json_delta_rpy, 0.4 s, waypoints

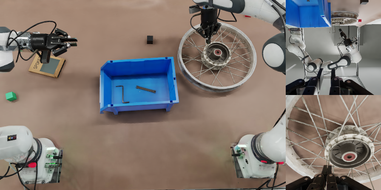R 527 -335 164, -49 -17 -85, 34 -94 0, 2. L 446 308 299, 1 -100 -1, 100 1 0, 16. Camera -81 4 1065, 33 1 -94, -1 -100 -1

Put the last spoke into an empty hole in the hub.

{"right": {"position": {"x": 3.4, "y": 0.6, "z": -10.2}, "rotation": {"roll": -0.1, "pitch": 0.0, "yaw": -0.2}, "grip": 0.00}, "left": {"position": {"x": -0.1, "y": 0.0, "z": -0.3}, "rotation": {"roll": -0.1, "pitch": 0.0, "yaw": 0.0}, "grip": 0.18}}
